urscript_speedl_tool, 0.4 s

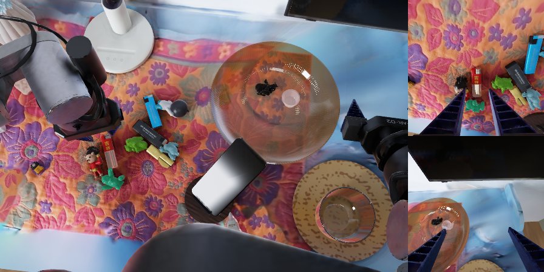R 303 651 223, 9 59 80, 99 2 -12, 103. L -210 813 219, 0 100 1, 96 0 27, 40. Camera 878, 0 97 26, 100 0 0

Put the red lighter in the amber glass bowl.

speedl(in_tool([0.000, 0.000, 0.000, 0.00, 0.00, 0.00]), a=5) # right
rq_move(0) # right
speedl(in_tool([0.002, 0.000, 0.025, 0.00, 0.01, 0.00]), a=5) # left
rq_move(159) # left
